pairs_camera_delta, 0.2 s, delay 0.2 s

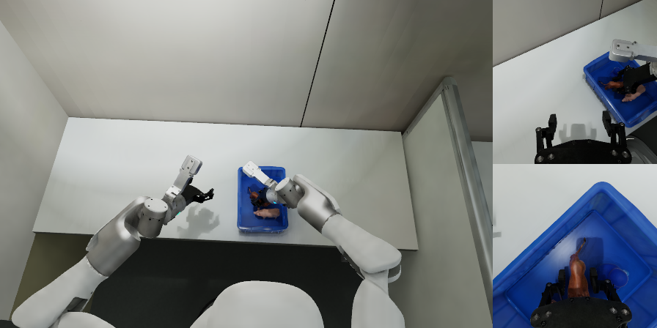R 44 121 1332, -37 12 92, 65 -68 34, 37. L -146 71 1122, 35 -26 90, 87 44 -21, 70. Camera 1297, 1 -45 -89

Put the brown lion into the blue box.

R: position x=+1 y=-16 z=-32 grip=+1 | L: position x=+0 y=+0 z=+0 rotation rx=+0.0 ry=-0.1 rz=+0.0 grip=+1
